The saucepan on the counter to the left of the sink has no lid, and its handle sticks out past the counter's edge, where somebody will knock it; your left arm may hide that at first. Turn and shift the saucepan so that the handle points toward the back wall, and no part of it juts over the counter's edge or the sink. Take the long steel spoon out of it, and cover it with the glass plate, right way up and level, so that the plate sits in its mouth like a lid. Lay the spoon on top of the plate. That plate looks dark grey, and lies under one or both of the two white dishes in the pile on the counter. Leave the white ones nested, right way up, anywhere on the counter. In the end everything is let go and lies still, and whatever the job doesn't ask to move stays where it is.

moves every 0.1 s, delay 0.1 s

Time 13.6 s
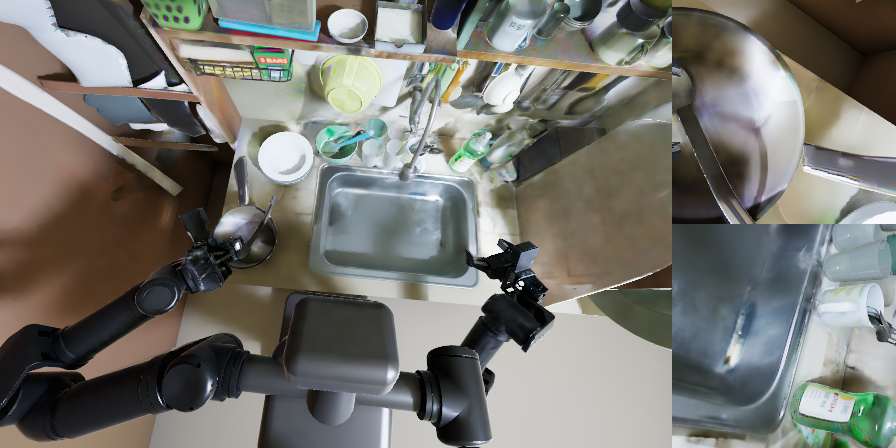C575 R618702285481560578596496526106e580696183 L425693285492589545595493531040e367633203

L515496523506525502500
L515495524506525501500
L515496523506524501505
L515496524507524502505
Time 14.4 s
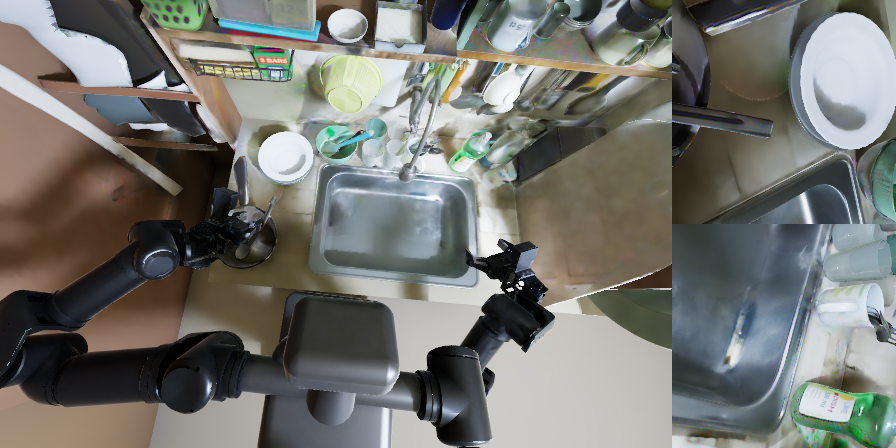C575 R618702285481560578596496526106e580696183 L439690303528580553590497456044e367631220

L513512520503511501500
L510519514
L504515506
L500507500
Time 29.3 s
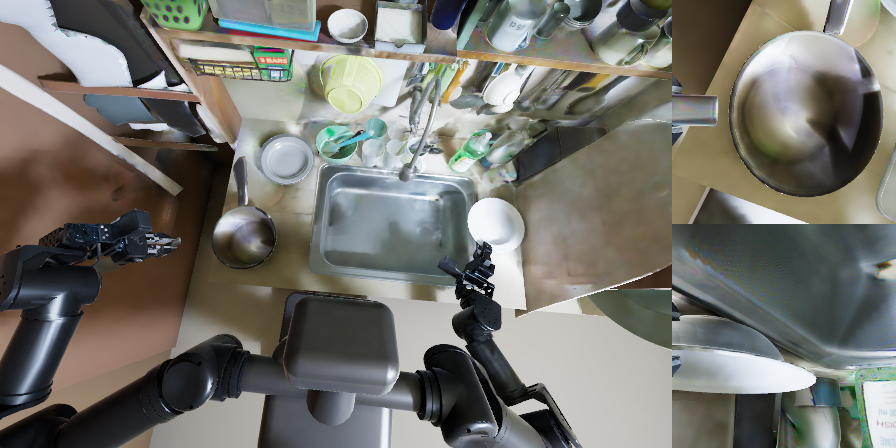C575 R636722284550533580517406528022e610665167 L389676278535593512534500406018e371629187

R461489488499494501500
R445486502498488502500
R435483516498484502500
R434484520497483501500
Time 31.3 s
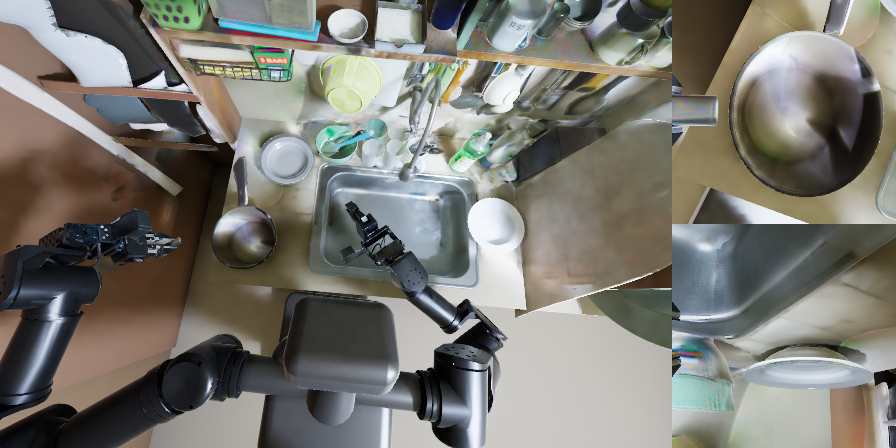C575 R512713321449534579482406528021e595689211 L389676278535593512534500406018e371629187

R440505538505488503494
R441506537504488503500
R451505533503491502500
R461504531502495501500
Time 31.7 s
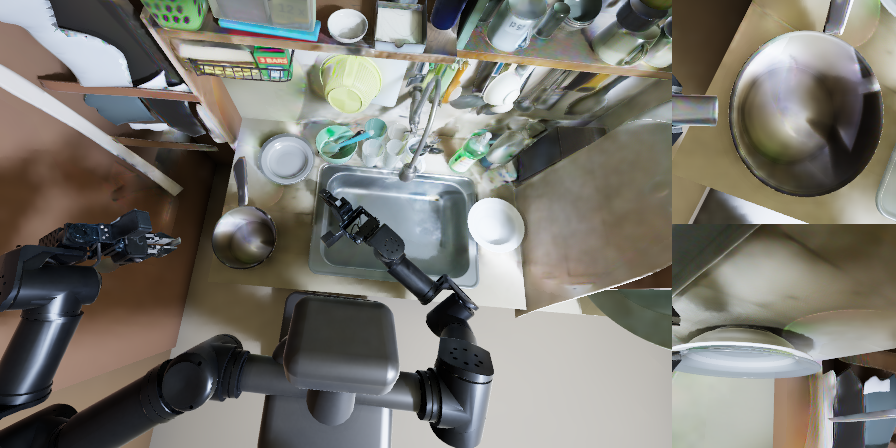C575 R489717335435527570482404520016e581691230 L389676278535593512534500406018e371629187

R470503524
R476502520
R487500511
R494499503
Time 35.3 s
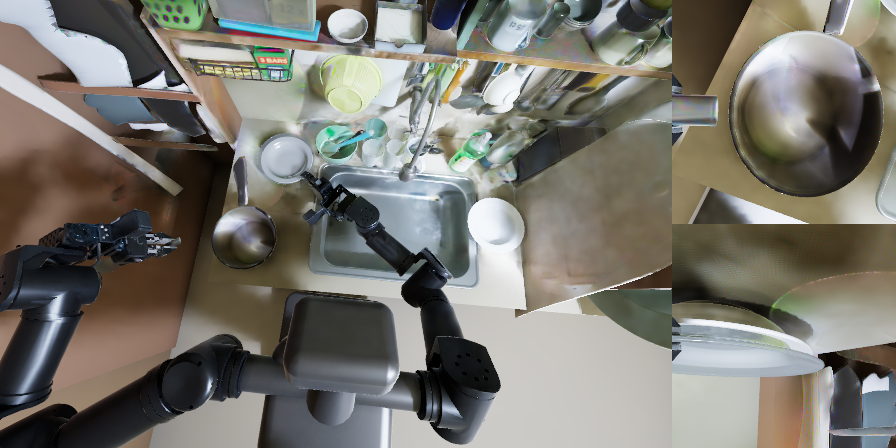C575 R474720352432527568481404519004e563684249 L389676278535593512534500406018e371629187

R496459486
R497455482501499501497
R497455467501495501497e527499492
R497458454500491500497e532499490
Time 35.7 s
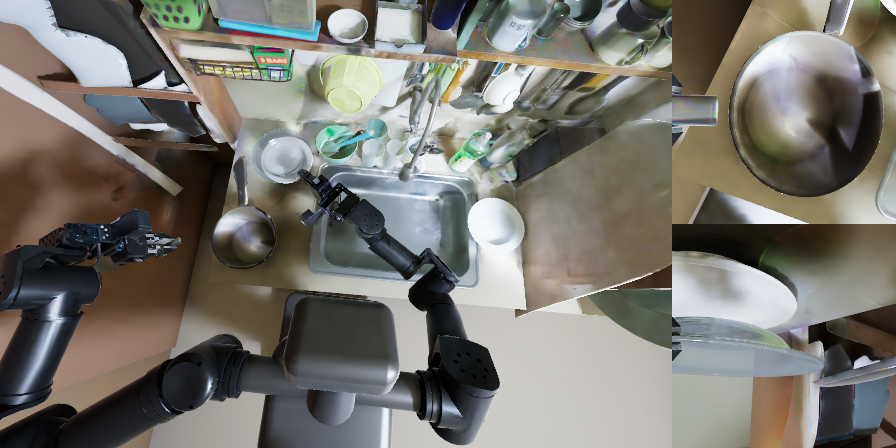C575 R473704346431526568481404519004e570685246 L389676278535593512534500406018e371629187

R493468442500488498497
R489474437499486498497
R481486435499485498497
R475493436500484499497
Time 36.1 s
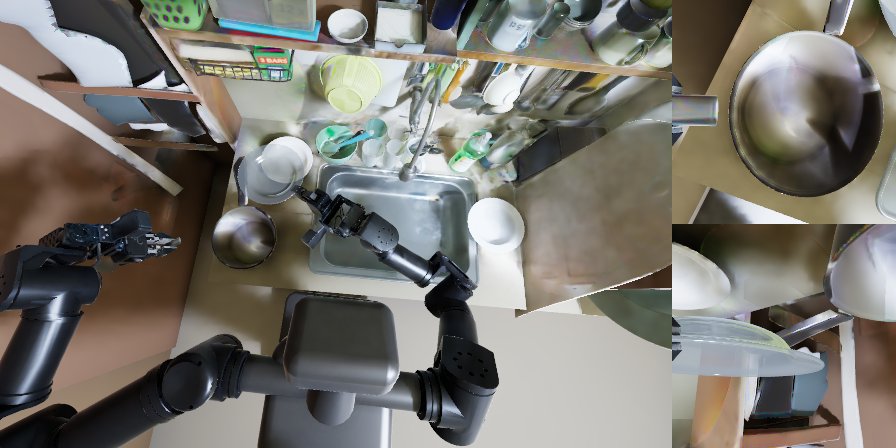C575 R469691323421529555476404516004e580685242 L389676278535593512534500406018e371629187

R471499434499483498497
R471500435498483498497
R472503439499485498497e493508492
R473507443499486498497e490509492
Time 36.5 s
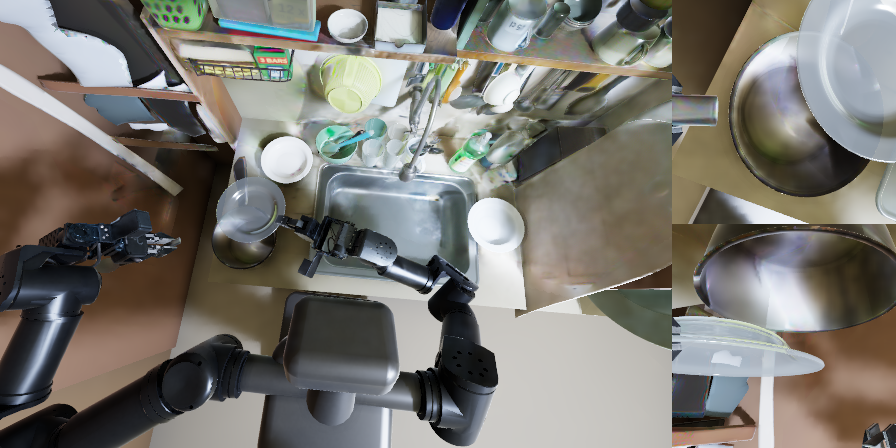C575 R458690298412532535470405511004e581686239 L389676278535593512534500406018e371629187

R482516464499491500497
R492523484499496500497
R499518498
R499508498
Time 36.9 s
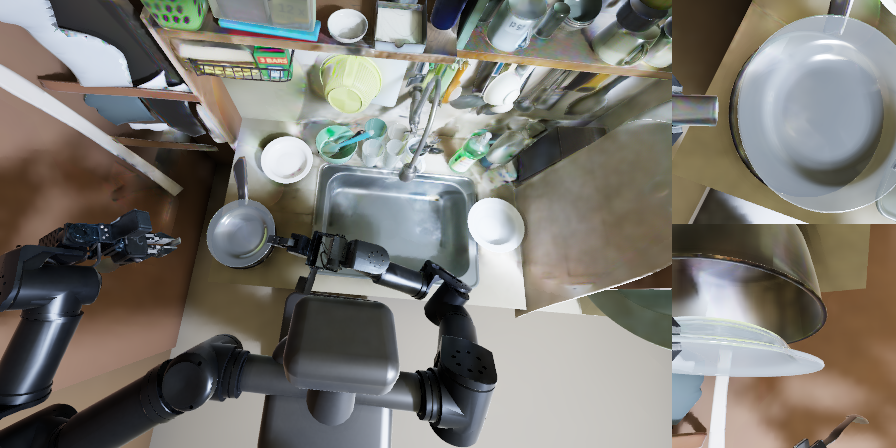C575 R452696286409533525468406508004e579689237 L389676278535593512534500406018e371629187

hold
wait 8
R498510498
R497521497
R498522496499500499514
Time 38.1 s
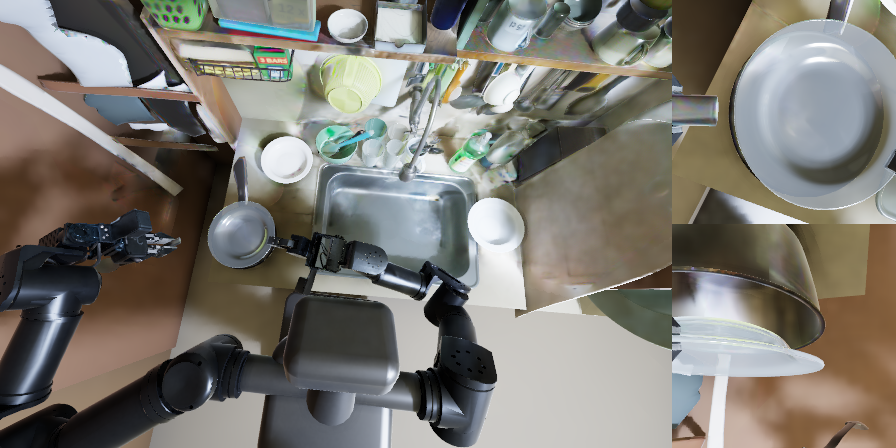C575 R451699285409533525468406508004e579689236 L389676278535593512534500406018e371629187

R499516498
R498505500499500494514
R497499500497500488506
R496493501496500485500
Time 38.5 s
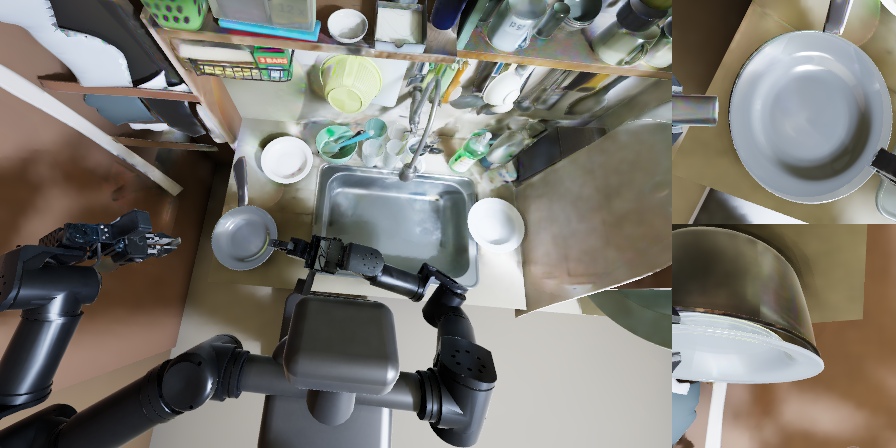C575 R451705284412540524462408511018e577690236 L389676278535593512534500406018e371629187

R498496501496499481500
R498498501496499481500
R498498501496500482500
R501499500497500487500
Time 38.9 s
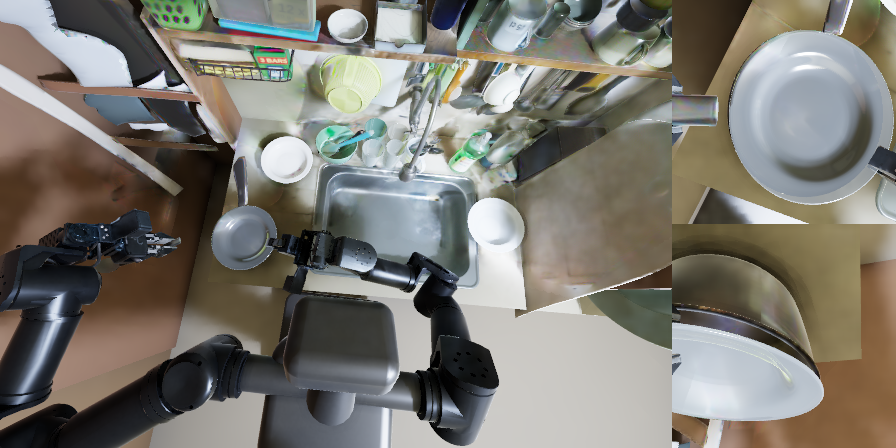C575 R450704284425563520439423517019e571687243 L389676278535593512534500406018e371629187

R503498500499500493500
R510501499500500496500
R513501497e514494503
R524501496e525494499
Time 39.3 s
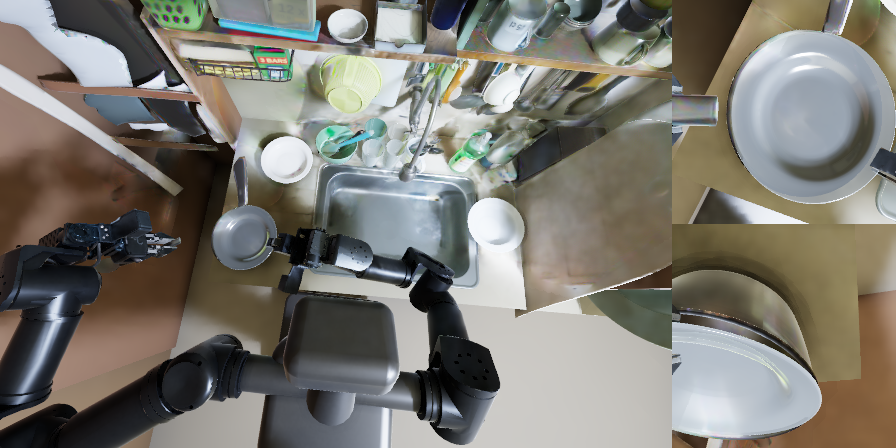C575 R452703283431570519432429518019e569685246 L389676278535593512534500406018e371629187

R533500495
R541502512501505503500
R545505529502509507500
R547509544503513508500
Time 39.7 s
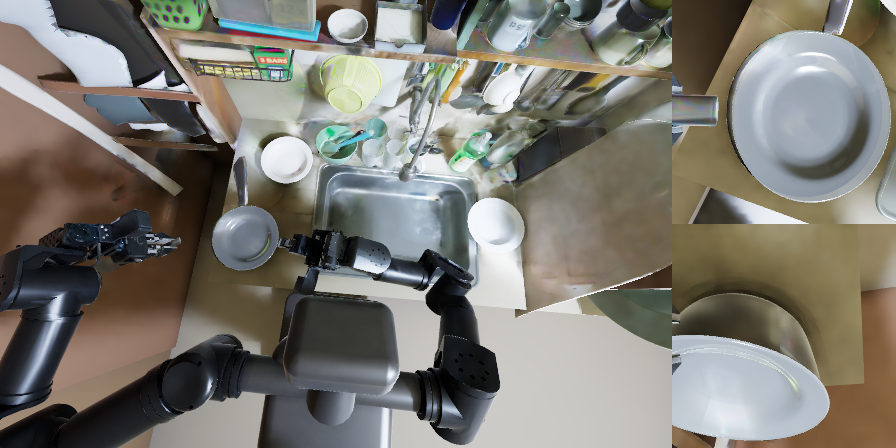C575 R463702285428566522437425518019e581684243 L389676278535593512534500406018e371629187

R543509550503515509500
R534510541502512507500
R526510530501509504500
R514507514500505501500
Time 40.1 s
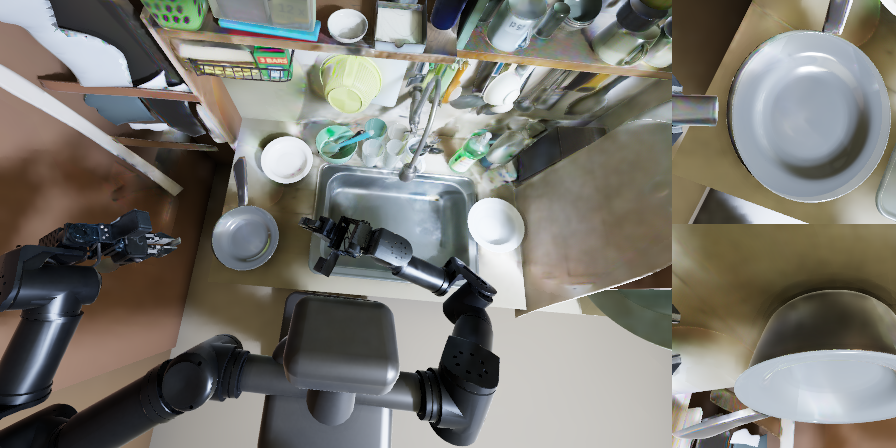C575 R477703302425554537451416524019e591682237 L389676278535593512534500406018e371629187

R508505505
R504504501
R504503501
R503503500
R503503501
R502503500
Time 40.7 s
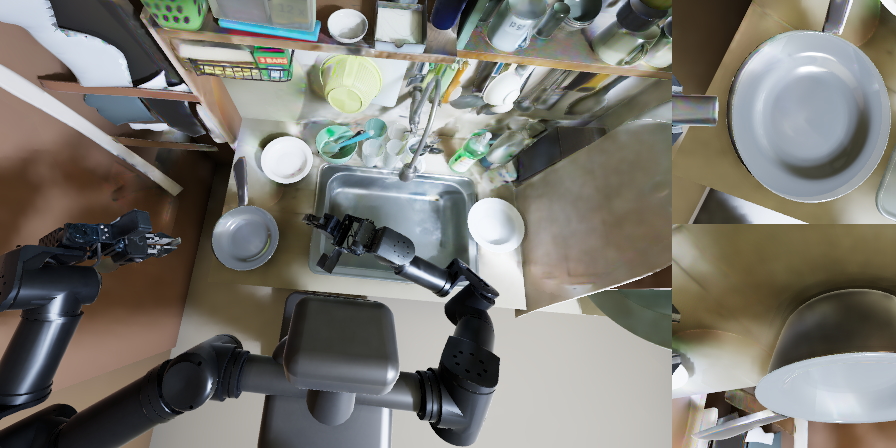C575 R479704304426554540452416525019e592682236 L389676278535593512534500406018e371629187

R502502500
R501501500
hold
hold
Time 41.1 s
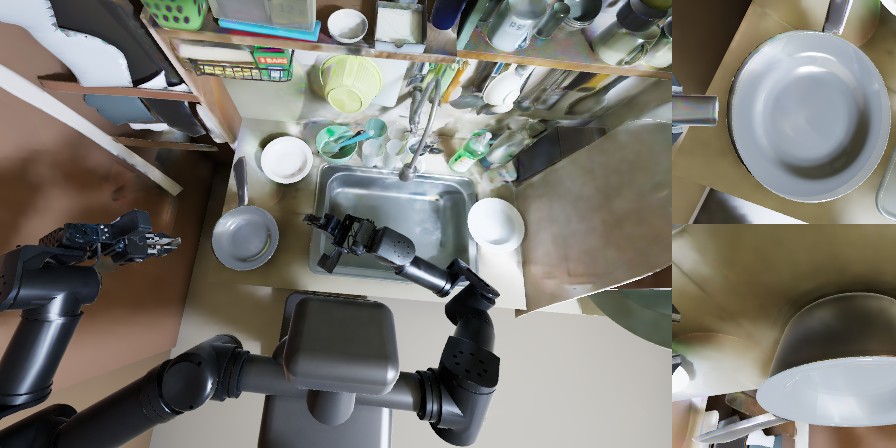C575 R480704304426555540452416526019e592682236 L389676278535593512534500406018e371629187

hold
R501505512502502502500
R501509524503505505500
R502515535504507506500
R502517541505508507500
R502519544505509507500
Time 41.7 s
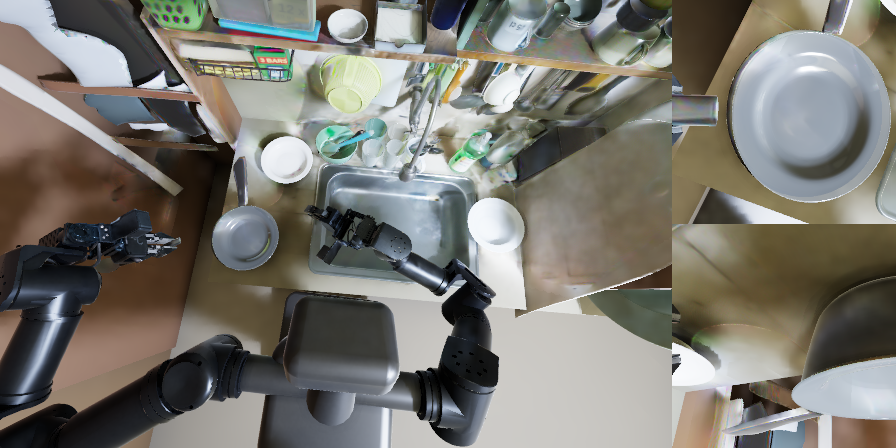C575 R481708316426546548460411524019e589684237 L389676278535593512534500406018e371629187

R502519544505510508500
R501518544505509508500
R502519544505509508500
R499516542505508507500
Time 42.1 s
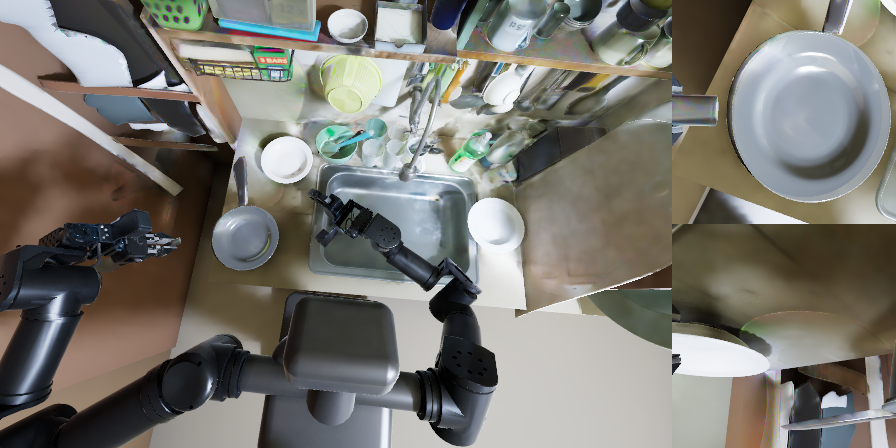C575 R482716334428533561474406521019e581686240 L389676278535593512534500406018e371629187

R496514540504507505500
R489509530502504503500
R484505520
R487501509
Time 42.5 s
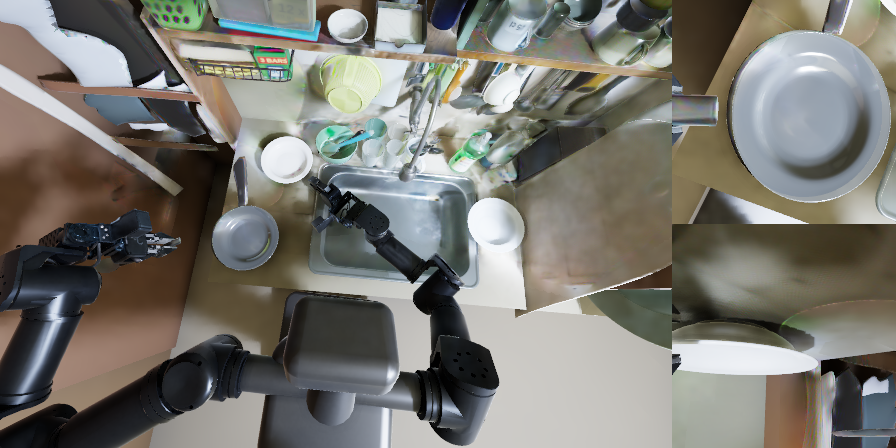C575 R481722348432526569482403519019e571686245 L389676278535593512534500406018e371629187

R495498503
hold
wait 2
R495501504
R490503508
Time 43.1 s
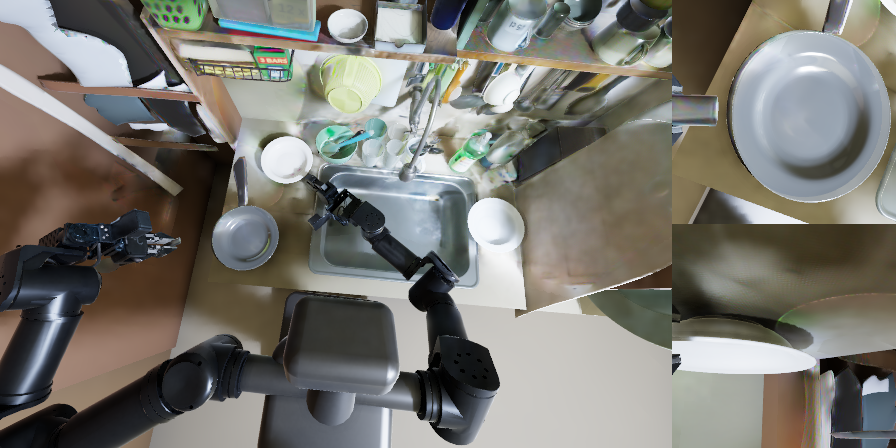C575 R478722350432526569482403518019e567685247 L389676278535593512534500406018e371629187

R487503510
R487501510
R488501510
R488501510
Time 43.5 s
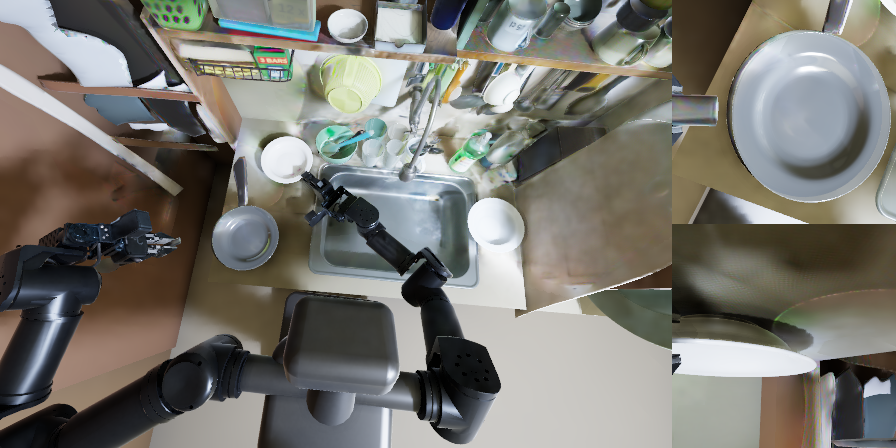C575 R475723353432526569482403518019e562683250 L389676278535593512534500406018e371629187

R492500506e492492510
R496499502e499494506
R500500501501499499480
R502500501500500500480
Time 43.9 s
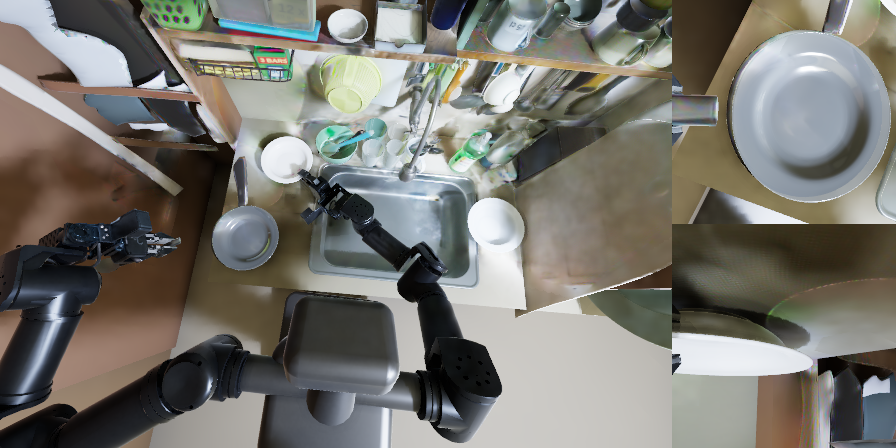C575 R472723355432526568482403518015e559681253 L389676278535593512534500406018e371629187

R502500501500500500489
hold
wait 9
R498487494
R497474489
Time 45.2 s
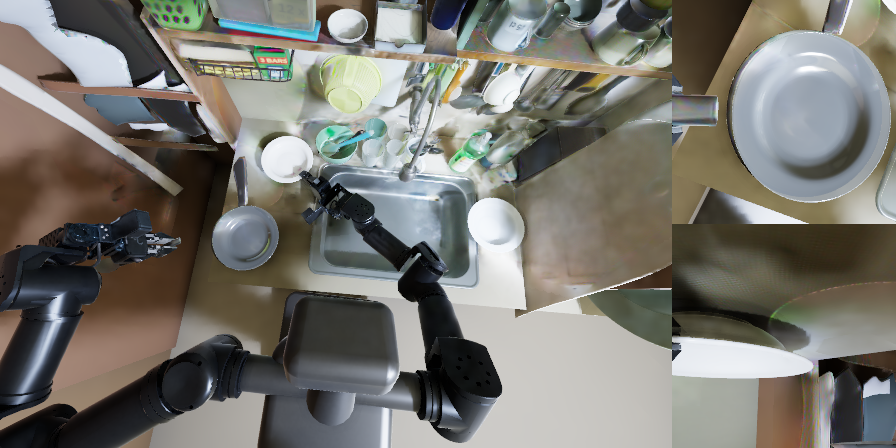C575 R472723355432526568481403518003e560681253 L389676278535593512534500406018e371629187

R500469472501501501497
R506472457501503501497
R515488441500504501497
R520499433499505501497
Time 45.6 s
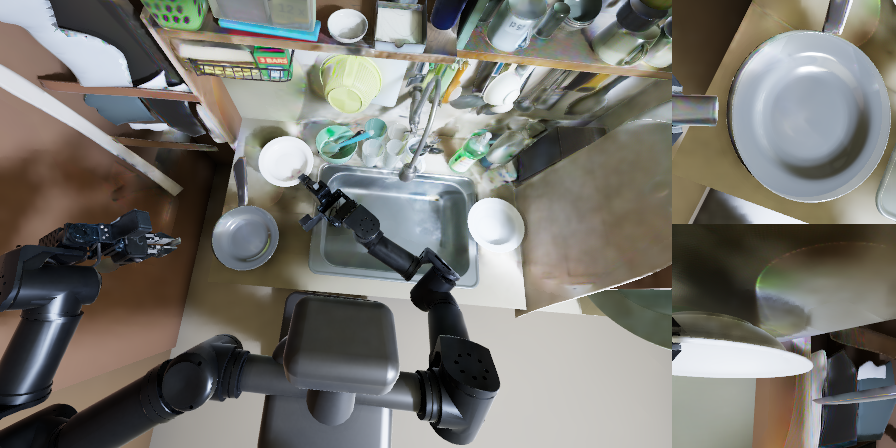C575 R474711343434525571482403517003e571686244 L389676278535593512534500406018e371629187

R531506434498507501497
R538506437498508501497
R548505446498510500497
R553505451498512500497
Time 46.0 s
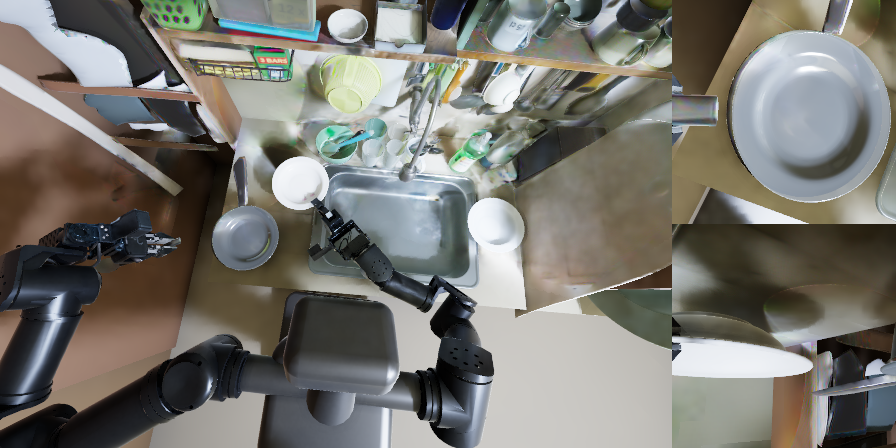C575 R488710320443524578485403518003e585691224 L389676278535593512534500406018e371629187

R558504458498513500497
R560504462498513500497
R563502468499514500497
R564502470499514500497
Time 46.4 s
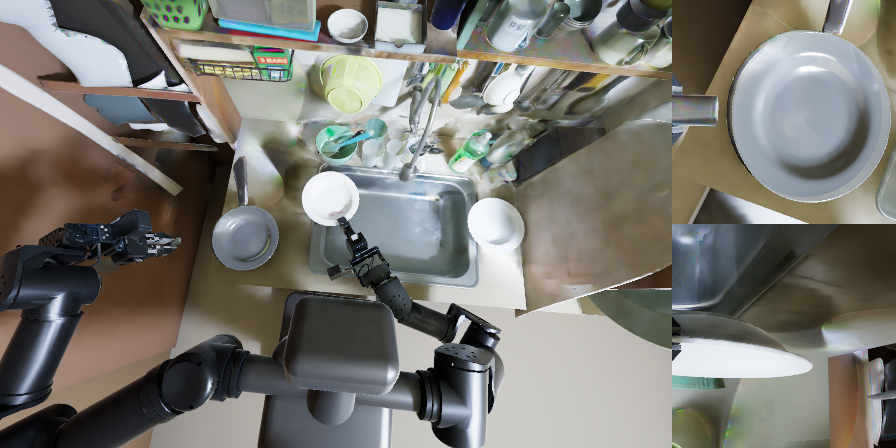C575 R511710305459524588489403522004e599688206 L389676278535593512534500406018e371629187

R566502475499515500497
R568502479499515500497
R568501482499515499497
R569499485499515499497e520472473
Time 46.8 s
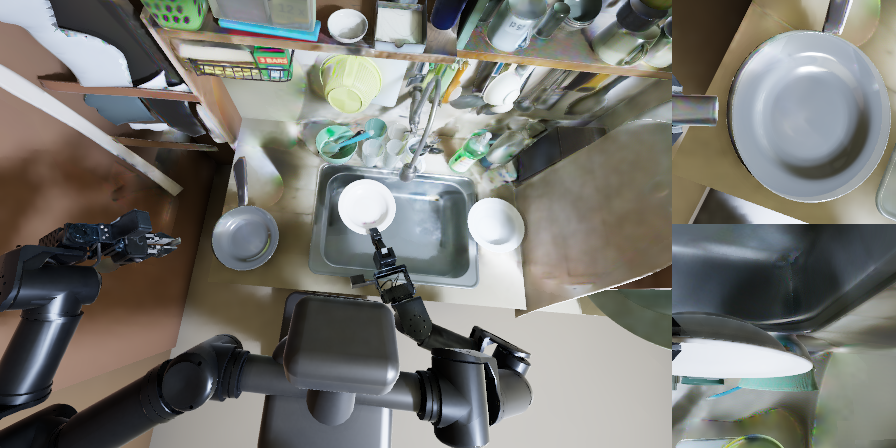C575 R539710296479524595495403523004e609678193 L389676278535593512534500406018e371629187

R568496487499515500497e518470476
R570495488499516499497
R569493489499516499497
R568490491499515499497
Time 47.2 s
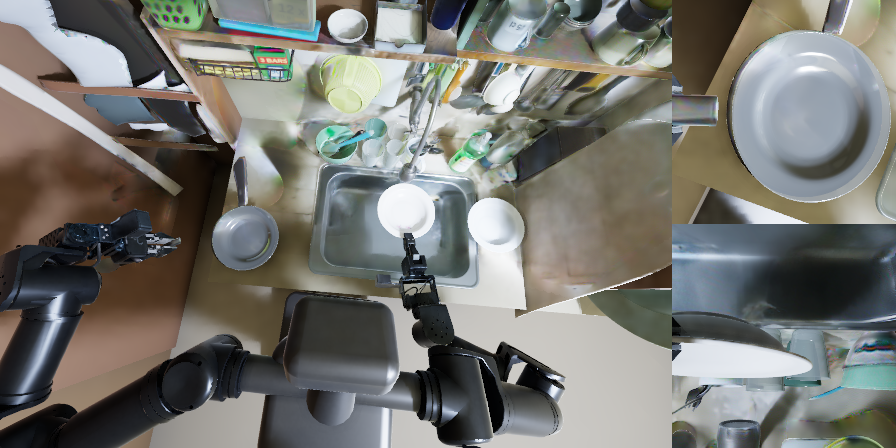C575 R567708292501525597501403525003e617666185 L389676278535593512534500406018e371629187

R567488493499514498497
R568487494500514498497
R568489493499515499497
R569491493497515499497e497483471
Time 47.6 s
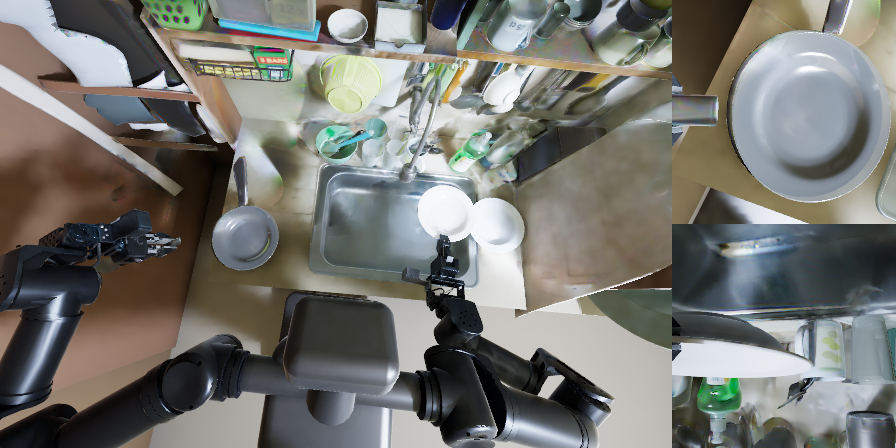C575 R596704289523526594507403525004e623652182 L389676278535593512534500406018e371629187

R570495492496515500497e490494466
R574498490496517500497
R570501491497516500497
R564501495498514500497
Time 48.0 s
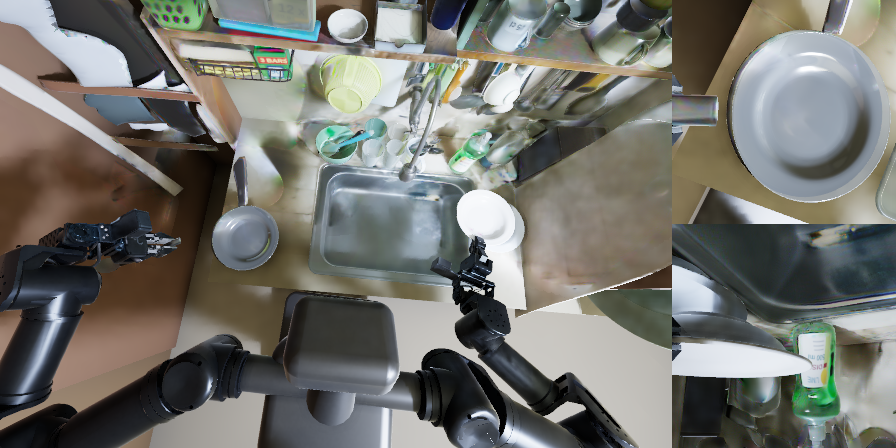C575 R623702287541531586514405528004e621648172 L389676278535593512534500406018e371629187

R541512497498509500497
R518518499500504499497
R502514501
R501504501
